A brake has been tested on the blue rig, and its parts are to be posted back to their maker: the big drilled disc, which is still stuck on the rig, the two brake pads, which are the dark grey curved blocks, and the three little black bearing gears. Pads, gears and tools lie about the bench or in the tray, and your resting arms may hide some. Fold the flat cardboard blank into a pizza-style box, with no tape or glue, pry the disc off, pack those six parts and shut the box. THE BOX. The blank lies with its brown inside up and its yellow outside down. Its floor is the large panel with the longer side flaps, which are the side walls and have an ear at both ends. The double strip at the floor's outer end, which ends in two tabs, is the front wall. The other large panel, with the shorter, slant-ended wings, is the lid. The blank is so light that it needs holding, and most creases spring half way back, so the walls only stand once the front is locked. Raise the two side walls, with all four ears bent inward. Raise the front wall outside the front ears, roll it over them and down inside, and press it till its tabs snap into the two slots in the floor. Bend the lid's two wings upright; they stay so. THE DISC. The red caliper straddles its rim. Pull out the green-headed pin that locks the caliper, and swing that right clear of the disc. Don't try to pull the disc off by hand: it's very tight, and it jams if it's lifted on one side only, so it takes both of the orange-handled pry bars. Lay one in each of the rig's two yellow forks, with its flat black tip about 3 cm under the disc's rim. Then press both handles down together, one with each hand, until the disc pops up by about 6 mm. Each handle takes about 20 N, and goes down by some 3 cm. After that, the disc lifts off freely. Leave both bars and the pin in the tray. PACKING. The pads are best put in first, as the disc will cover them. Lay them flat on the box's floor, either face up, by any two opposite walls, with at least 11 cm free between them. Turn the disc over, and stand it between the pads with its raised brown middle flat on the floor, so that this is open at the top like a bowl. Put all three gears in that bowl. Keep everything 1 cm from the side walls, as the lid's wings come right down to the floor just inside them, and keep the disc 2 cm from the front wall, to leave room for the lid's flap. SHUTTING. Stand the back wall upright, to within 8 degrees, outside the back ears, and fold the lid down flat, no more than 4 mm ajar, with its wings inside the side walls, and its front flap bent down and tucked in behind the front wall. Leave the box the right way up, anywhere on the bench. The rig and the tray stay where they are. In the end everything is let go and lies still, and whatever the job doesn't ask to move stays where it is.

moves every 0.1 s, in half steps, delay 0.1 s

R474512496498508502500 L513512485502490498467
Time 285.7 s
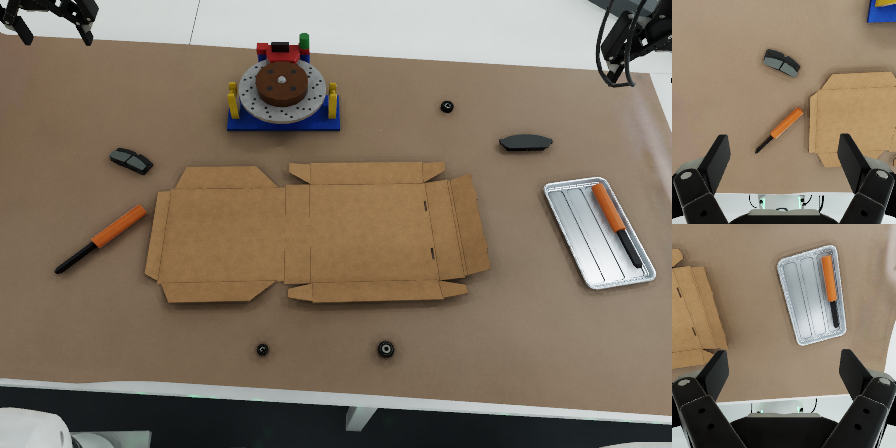C561 R610626374506600492599493491087e600566261 L397635399502600501600498499087e396570279

R445526494496516506500 L526524468504480498467
R419538490495522508500 L539534453504470496469
R427534491495518508500 L537526453506476496485
R423536491495520508500 L540522443506474496500
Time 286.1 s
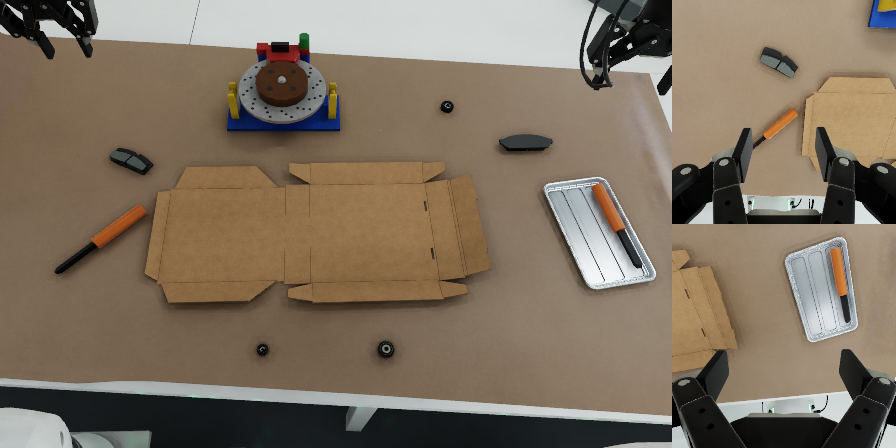C561 R604629373504599490599495485087e599566262 L399639398502600501600498507055e397570277

R421536494495524510500 L540522437508470495500
R411542492495528512500 L545526431508466493500
R429534495497520510500 L536520441508474493500
R427536495497520510500 L536522439508472493500
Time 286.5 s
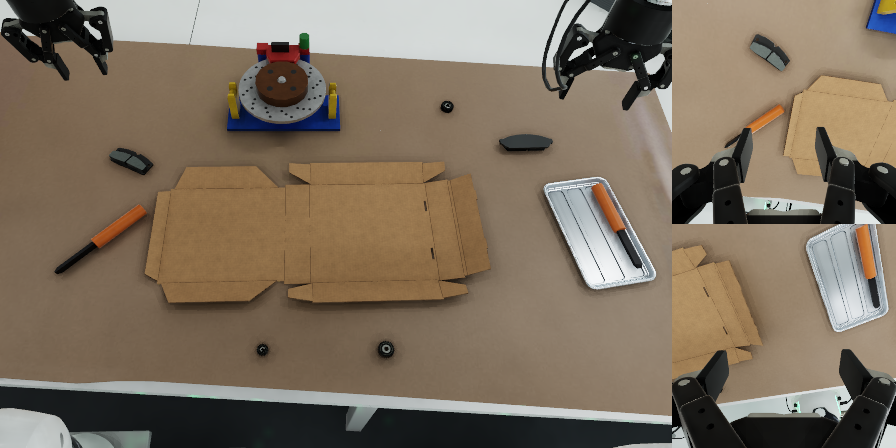C561 R594634372499599487597497475087e598566262 L405643392503600503598496520055e397568270

R421536494495524510500 L536524437508470493500
R409540492495528510500 L543530433510466493500
R427532495497522508500 L534524443508474495500
R423534493497520508500 L536524439508472495500
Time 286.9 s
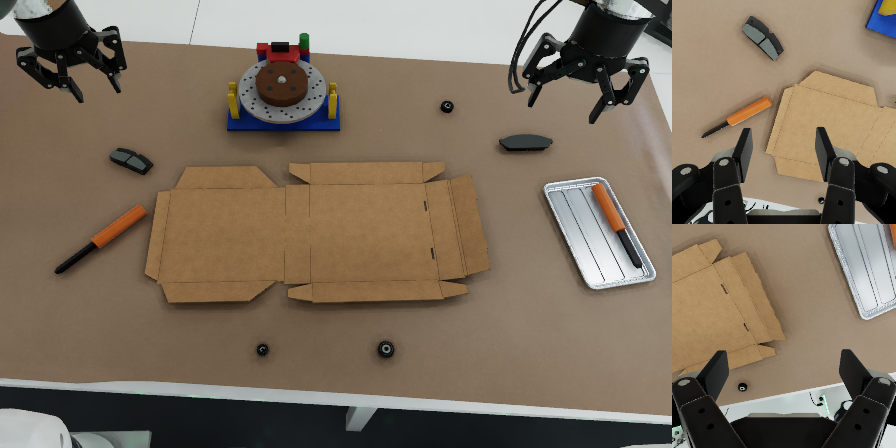C561 R584639371494599484594500465087e598566263 L410647385505600505594494533055e398567263

R419536494495524510500 L538524437508470493500
R409540492495528512500 L541528435510466493500
R429532493497522510500 L532520446508474495500
R427534493495522510500 L532522442508472495500
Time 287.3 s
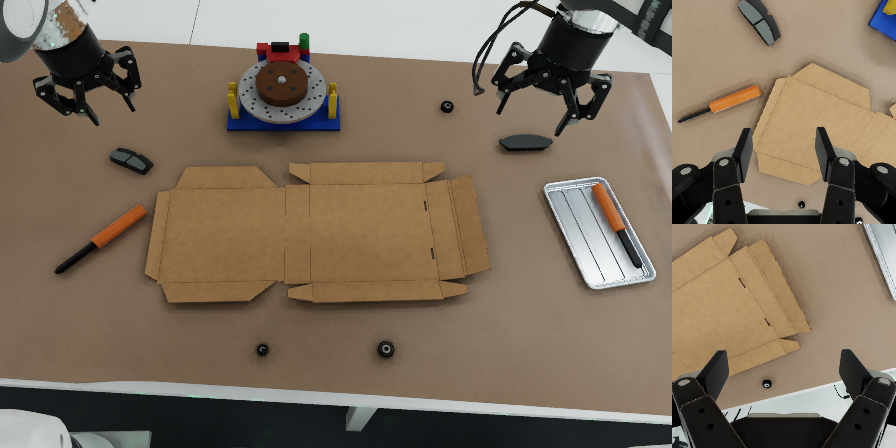C561 R573643370489598483590502456087e597566264 L415652379505600508589492545055e399567256

R421536492495524510500 L536522439510470493500
R409540492495526512500 L541528435510466493500
R427532493497520508500 L532520446508474495500
R425534491495522508500 L530520442508472495500
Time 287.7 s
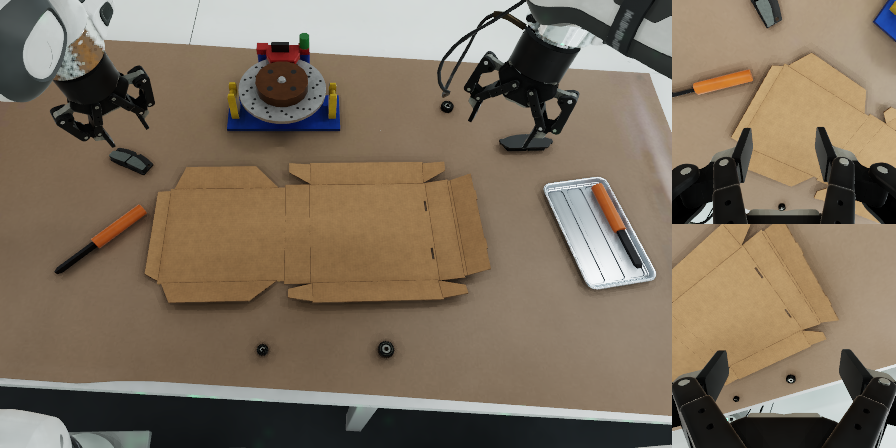C561 R563648368483597482585504447087e596567265 L421656373505599510582490556055e400567250

R421536492495524510500 L532522442510470493500
R409540492493528513500 L538526437510464493500
R429532493495522510500 L528520446510472495500
R425534493495522510500 L530520444510472495500
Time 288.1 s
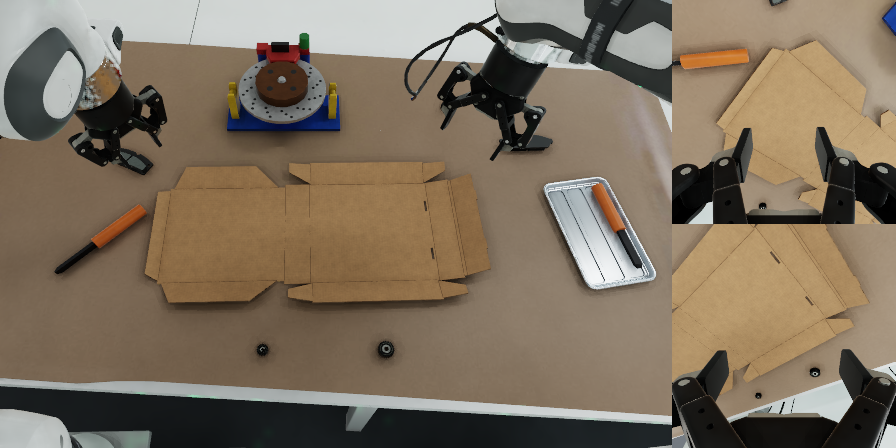C561 R551654367477595481578506437087e594567266 L427662366505599513572487568055e401568243

R421534494495524510500 L530522442510470495500
R409538490495528510500 L536526437510466493500
R427530491495522508500 L526518448508474495500
R425534491495522508500 L526518446510472495500
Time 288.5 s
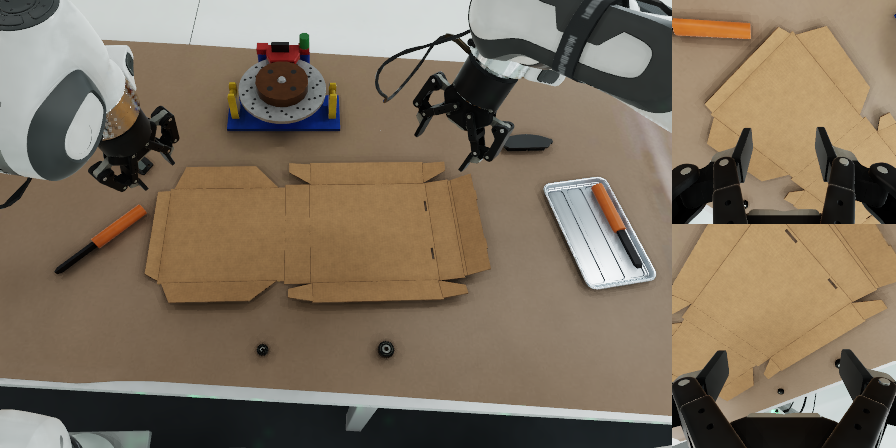C561 R542658366473594481572507430087e593567267 L431665360505599516564485576055e403569238

R421534492495524510500 L528520444510470495500
R411538492493528513500 L534526439510466495500
R429532493495522510500 L525518450510472495500
R427534491495522508500 L522518448510472495500
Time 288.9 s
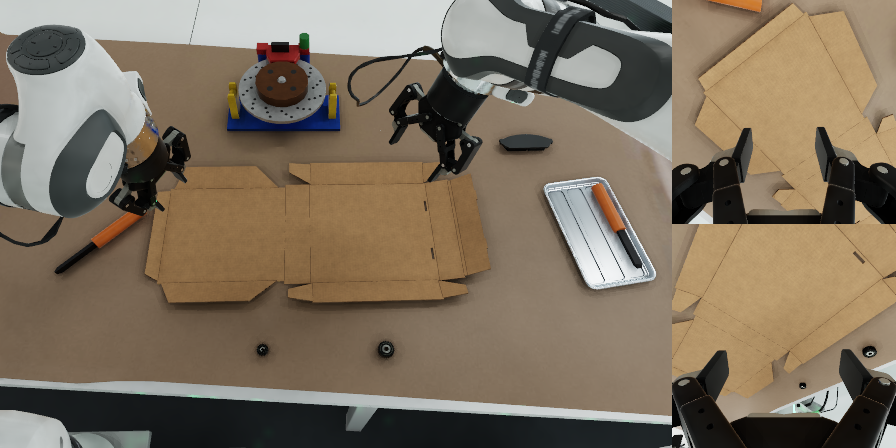C561 R531663365467593482564508423087e592568269 L437670354504598518553483583055e404571232

R423534493493524511500 L524520448512470495500
R411538490493528511500 L530524442512466495500
R429530493495522508500 L521518452510472497500
R427532491495522508500 L521518450510472497500
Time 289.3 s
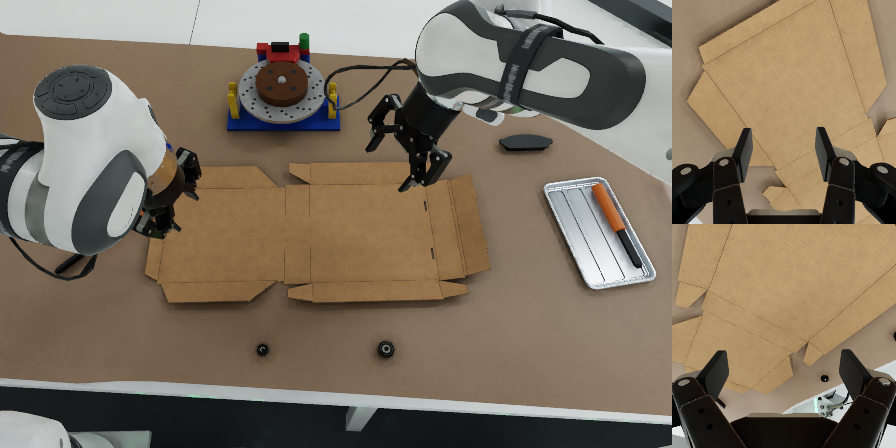C561 R521668364462591483555507417087e590569271 L442674348503598520541481589055e405573227

R421532494493524511500 L521518450512470495500
R411536492493528513500 L528524446512466493500
R429530493495522508500 L519516455512472495500
R427534491495522508500 L517518455512472497500
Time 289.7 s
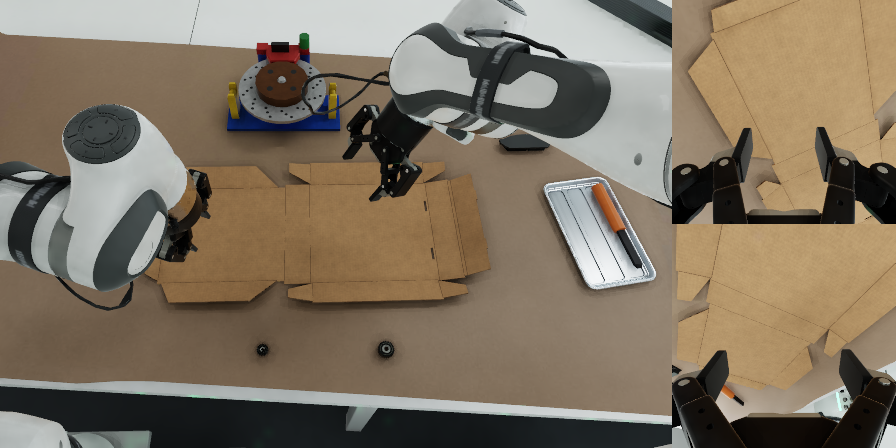C561 R510673363457589485546507412087e588570273 L447679341502598522528478593055e406575223

R423534493493524511500 L519518453512470497500
R413536492493528513500 L524524448512466495500
R431530493493522509500 L515516459512472497500
R429532493493522509500 L511522463512474497500
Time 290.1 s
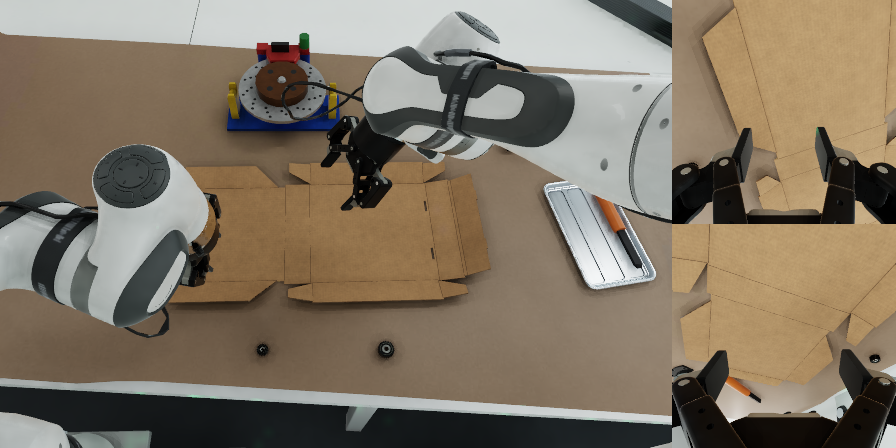C561 R500677362452587487537506407087e585571276 L453684335500597524515476596055e407577218

R423534493493524509500 L510530467512474495500
R411536494493528511500 L514542465510474495500
R429528495495522508500 L508532473510480497500
R425532495495522508500 L503536482508484497500e517514481
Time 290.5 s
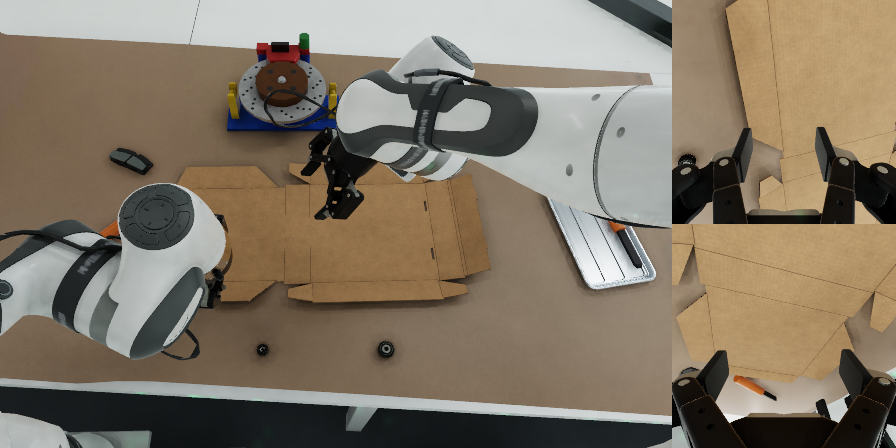C561 R488683360447584490525504403087e582574279 L456690329497596527503474596055e409579216

R422532498493524511500 L501542490506488498500e520506495
R410534498493528513500 L498552494506490498500
R428526499493522511500 L494542500504492498500
R428538501493520509500 L496542502502494498500
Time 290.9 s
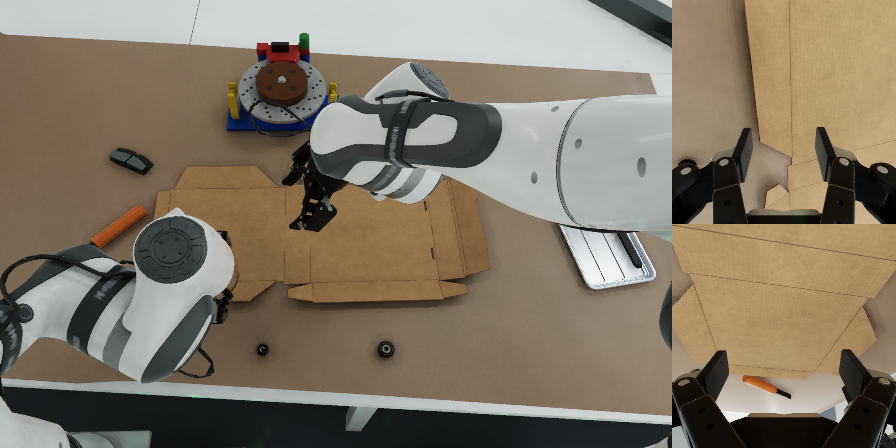C561 R478688358443582494515503401087e578576283 L457696327496596529500471596055e411580215

R432546505493520509500 L498540504500494496500
R432548507495520510500 L500540504500494496500
R444556506495516508500 L500530502498494496500
R456554507496512506500 L500520502498496496500
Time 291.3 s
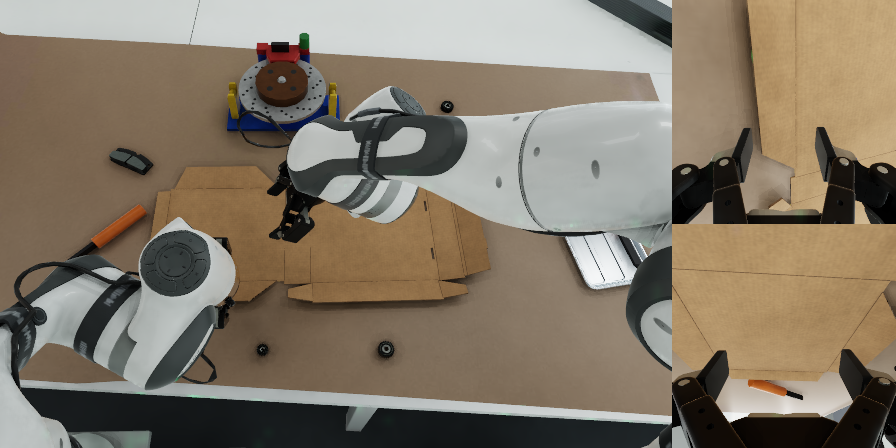C561 R471695357441581496507500400087e575580287 L456701327496595530499470595055e413578218

R469548510498508506500 L502510502
R475538512500506506500 L502506502e512504499
R479526510500504506500 L502504504e514506495
R481520509502502506500 L500502504
